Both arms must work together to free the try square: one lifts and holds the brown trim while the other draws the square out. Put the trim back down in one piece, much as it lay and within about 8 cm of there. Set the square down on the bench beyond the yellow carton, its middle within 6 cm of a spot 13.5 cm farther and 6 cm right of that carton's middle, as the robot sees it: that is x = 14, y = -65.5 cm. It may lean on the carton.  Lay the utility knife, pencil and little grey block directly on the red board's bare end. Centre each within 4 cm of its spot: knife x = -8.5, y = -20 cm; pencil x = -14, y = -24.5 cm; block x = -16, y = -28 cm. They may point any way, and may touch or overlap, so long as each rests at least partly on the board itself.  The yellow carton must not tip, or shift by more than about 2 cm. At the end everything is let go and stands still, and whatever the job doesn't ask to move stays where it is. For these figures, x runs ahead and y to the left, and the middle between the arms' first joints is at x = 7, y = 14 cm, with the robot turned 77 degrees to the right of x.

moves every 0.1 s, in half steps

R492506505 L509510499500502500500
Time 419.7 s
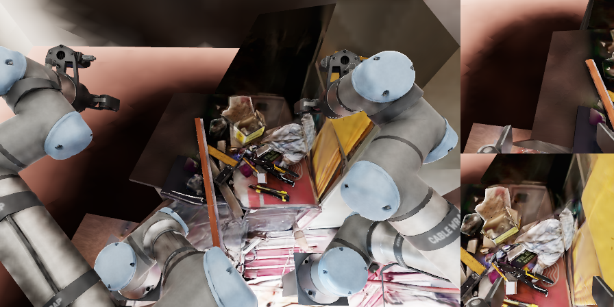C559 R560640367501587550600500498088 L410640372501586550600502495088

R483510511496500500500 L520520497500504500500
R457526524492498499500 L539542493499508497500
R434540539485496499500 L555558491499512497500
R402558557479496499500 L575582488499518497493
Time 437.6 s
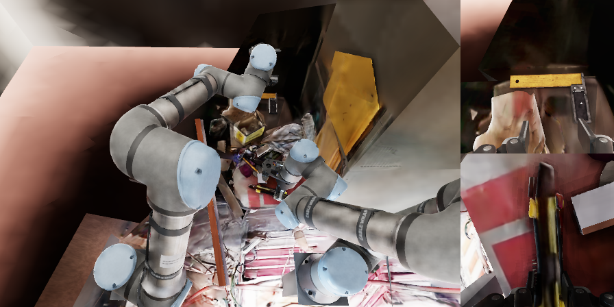C559 R546743347488599496531508595030 L529692448507585552600497492055

L497496501
hold
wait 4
R500490500 L490500498
R500480500 L479498494
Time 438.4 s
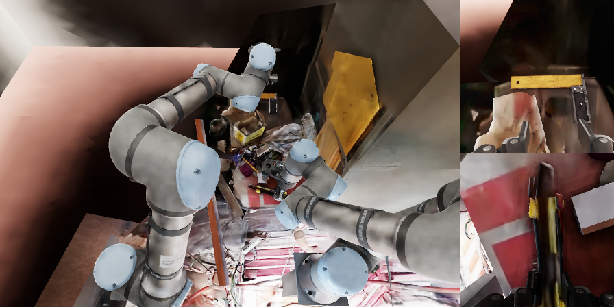C559 R546743347488599496531508595030 L528692448507585553600497492055

R512462496502494501490 L451494488499500502505
R524446494503490503490 L425490483500500500505
R551456485505480504490 L386486474500500500510
R573470476507472505490 L354484467500500500510
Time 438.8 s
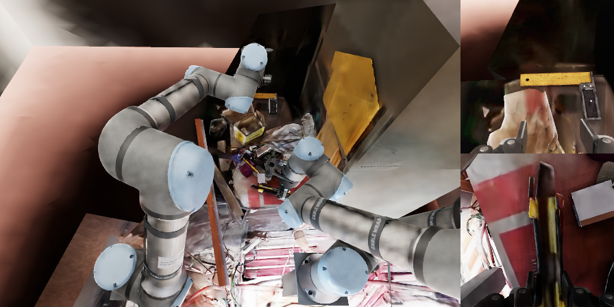C559 R549738346487599496527507596030 L520691447507585553600497492059

R571496475507474505490 L327480461500500500511
R567520476505478504490 L311480457500500500510
R547534483503486503490 L302478453500500500511
R529540490501492503490 L296478451500500500511
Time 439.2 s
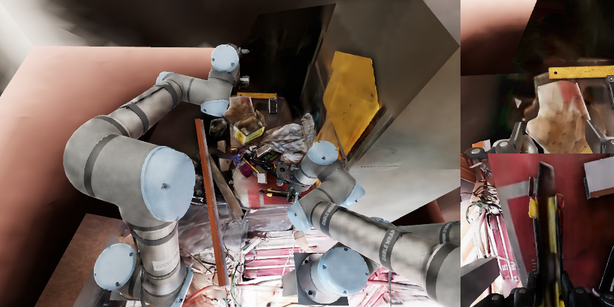C559 R557739344486599497518505598030 L498688442507585552600497492069

R517536494 L296478451500500500512
R508530496 L299478450500500500511
R503520497 L314480454500500500510
R503512499 L328482457500500500509
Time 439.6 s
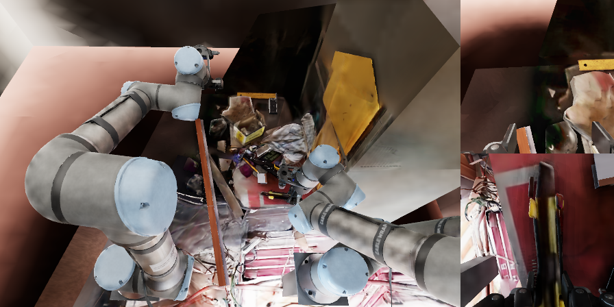C559 R558743343486599497517505598030 L474685436507585552600497492080

R500508500500500500514 L357484466500500500507
R500504500500500500509 L381488470500500500506
R500502500500500500509 L410490477
R500500500500500500509 L430494482
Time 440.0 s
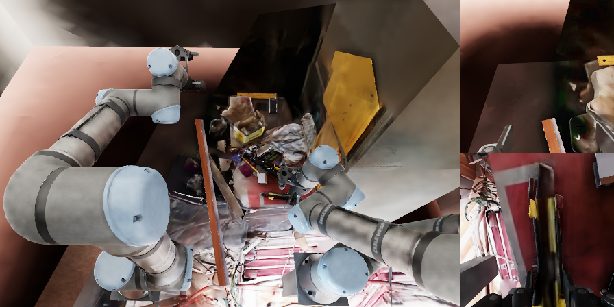C559 R558743343486599497517505598036 L459683433507585553600497492087

R500500500500500500506 L456496488
L473498492
L484500496
L493500497
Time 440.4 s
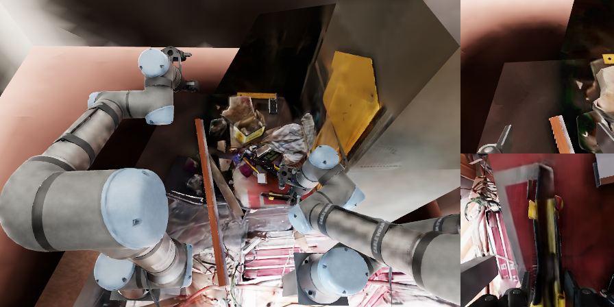C559 R558743343486599497517505598039 L454683432507585553600497492087

hold
hold
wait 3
R499488502
R497476501
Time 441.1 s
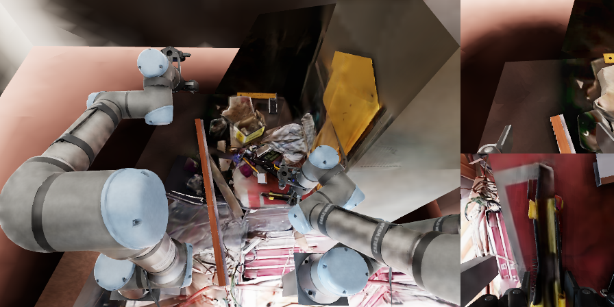C559 R558743343486599497517506598039 L454683431507585552600497492087

R492444505
R487416512
R480410518504488500500
R476412523505476498500
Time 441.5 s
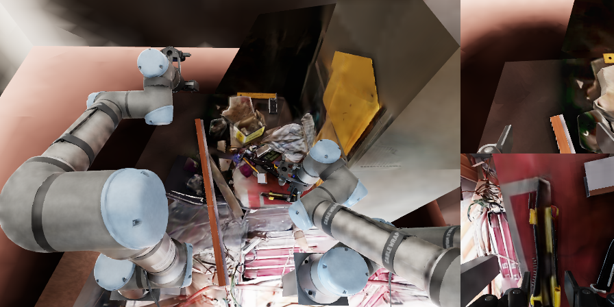C559 R557735344486599497515505599039 L454683431507585552600497492087

R471428532510452497500
R465440536515430495500
R461454541517410494500
R457462546520396493500
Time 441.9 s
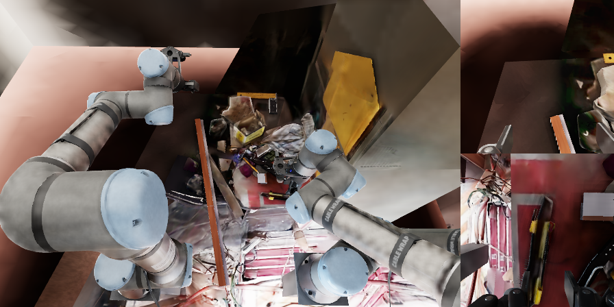C559 R553728348488599499490500599039 L454683431507585552600497492087

R455468547522388491500
R453474546522384491500
R453478546523380489500
R453480546525380490500
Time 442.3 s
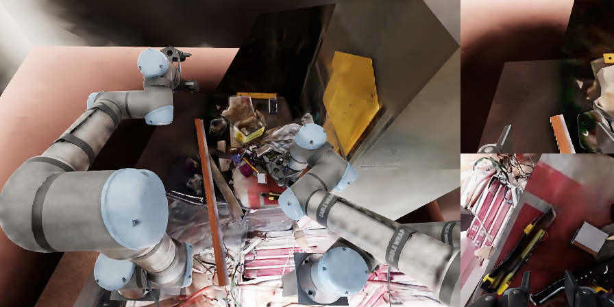C559 R548724353492600503445493583039 L454683431507585552600497492087

R452482548525380490496
R452482548524380492500
R452482548524378492495
R452482548523378489490
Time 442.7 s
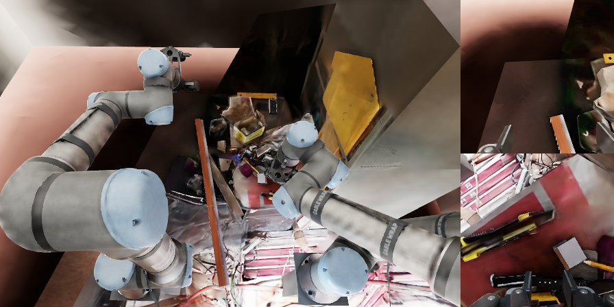C559 R542722359492599509411489545035 L454683431507585553600497492087

R452482548523378489500
R452482548525378490500
R453482546525380490500
R453482546524380492500
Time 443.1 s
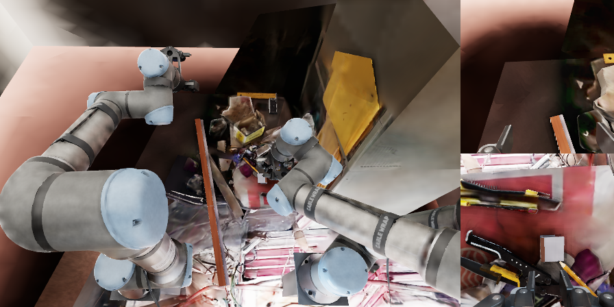C559 R537720365490598515401491494028 L454683431507585553600497492087

R454482543522388491500
R457484541520396493500
R463486535517412494500
R468488529515426495500
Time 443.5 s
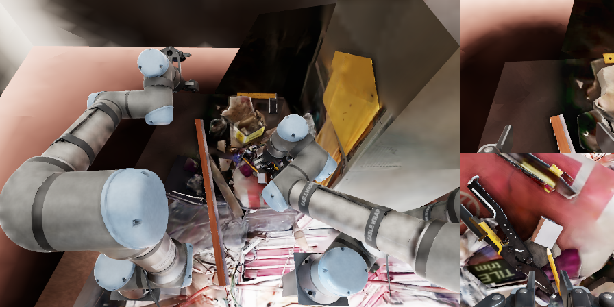C559 R532719369486597518412496452028 L454683431507585553600497492087

R476490523512444496500
R482492519510456497500
R487494512507472498500
R493496508504482500500
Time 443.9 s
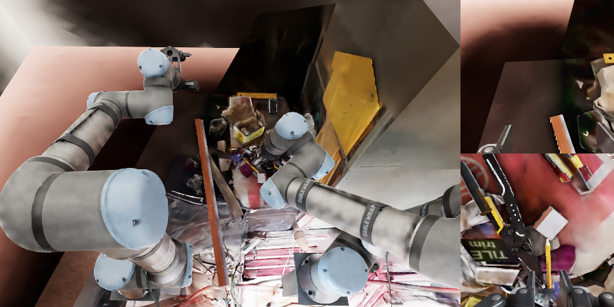C559 R530718372484597519424500435028 L454683431507585553600497492087

R496498505503490499500
R497498503
hold
hold
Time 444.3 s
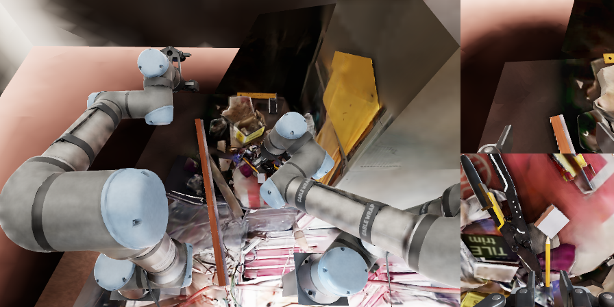C559 R529718372483597519426500433028 L454683431507585553600497492087

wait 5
R501510498498500499500
R499520497496500499500
R496544494491500495495
R493566491488500491495
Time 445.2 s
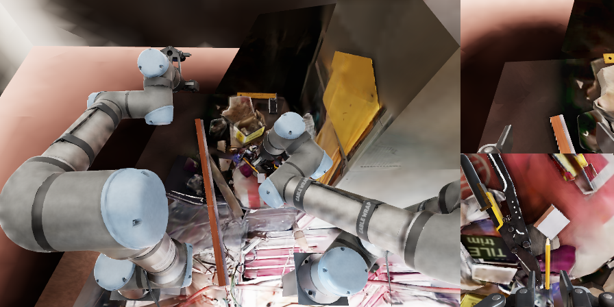C559 R529720372485597518426500433028 L454683431507585553600497492087

R491578490487500489491
R491584490487500489491
R493570491488500491494
R495558492490500492495
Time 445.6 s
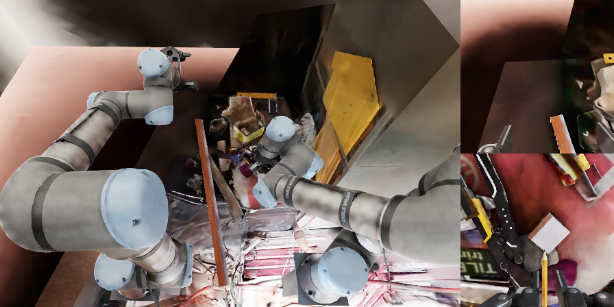C559 R528729371489599512426500433020 L454683431507585553600497492087

R496538494493500495500
R498522495
R499512497
R498504499
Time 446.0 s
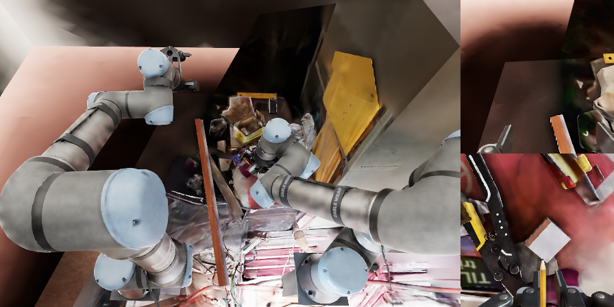C559 R528733370491599510426500433018 L454683431507585553600497492087

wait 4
R499510504
R498520506
R497532507
R496540509
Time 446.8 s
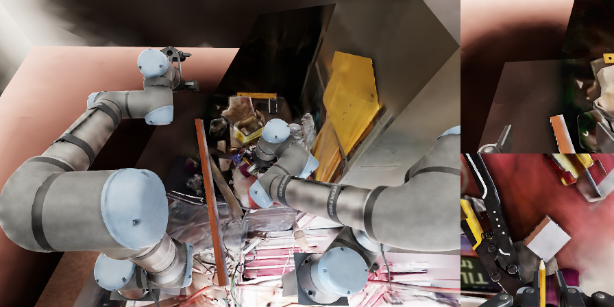C559 R527734371490599510426500433018 L454683431507585553600497492087

R500540506
R500534506
R501524503
R502516501
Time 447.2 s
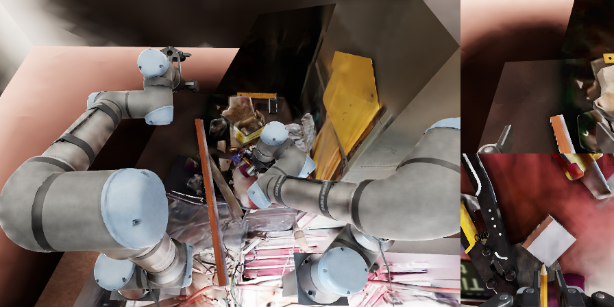C559 R526738372490599510426500433018 L454683431507585553600497492087

R502510501
R503506499
R504504500500500500482
R504502500500500500482
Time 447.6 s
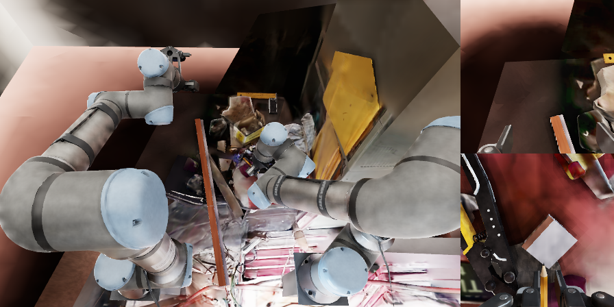C559 R526739372490599510426500433018 L454683431507585553600497492087

R504502500500500500482
hold
R502500501500500500494
R500500500500500500494
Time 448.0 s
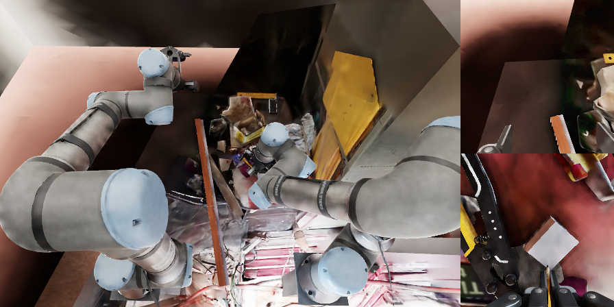C559 R527739372490599510426500433006 L454683431507585553600497492087

R500500500500500500494
hold
R495488496
R492478493
R489444489
R488414487
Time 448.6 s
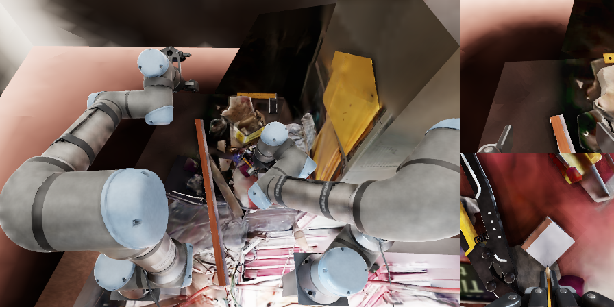C559 R526737371490599510426500433006 L454683431507585553600497492087

R488398487
R490392486
R492408488
R493426489
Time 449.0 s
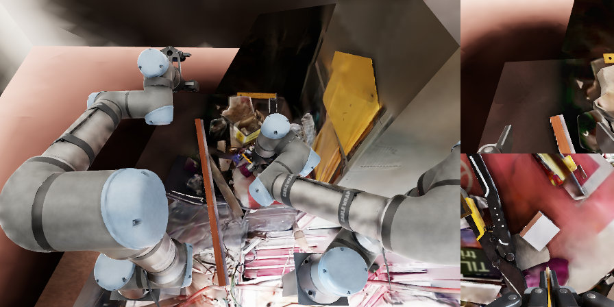C559 R525725369490599510426500433006 L454683431507585553600497492087

R496450494
R497468497
R496482499
R498488499
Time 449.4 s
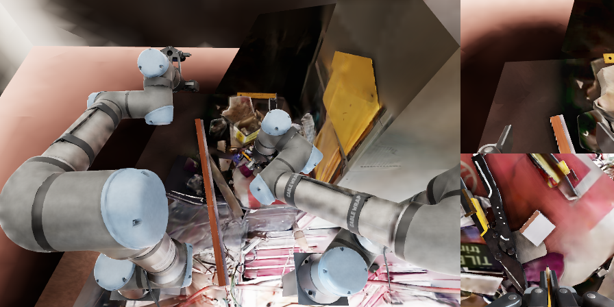C559 R525721369490599510426500433006 L454683431507585553600497492087

R498492499
R498494499
R497496501
hold
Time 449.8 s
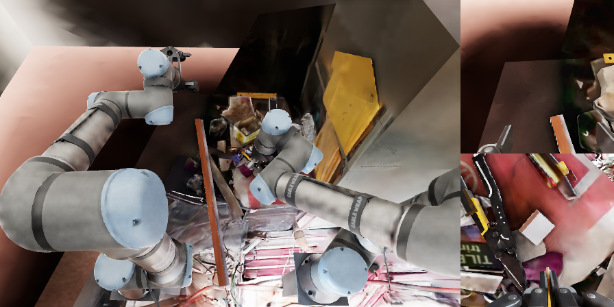C559 R525720369490599510426500433006 L454683431507585553600497492087

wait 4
R503502499500506500494
R505502498500514500494
R515502493497532501494
R523502489497548501494
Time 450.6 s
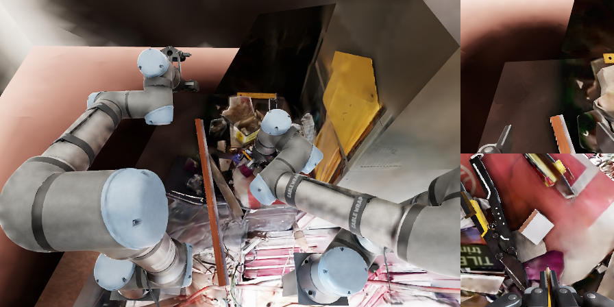C559 R525720369491599511422499437006 L454683431507585553600497492087

R533502485495572502494
R541502481494590504494
R546502479492606505494
R551502478492614505494
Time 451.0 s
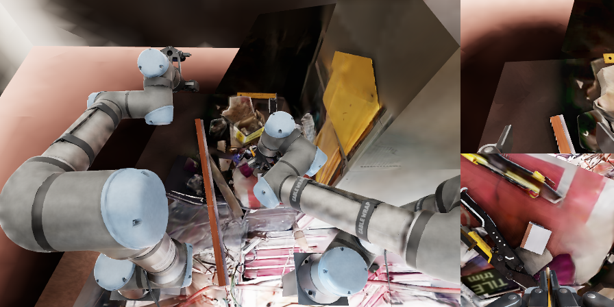C559 R529720367493599511406497467006 L454683431507585553600497492087

R553502477492620505494
R555502478492622505494
R556502476492624505494
R556502476492624505494
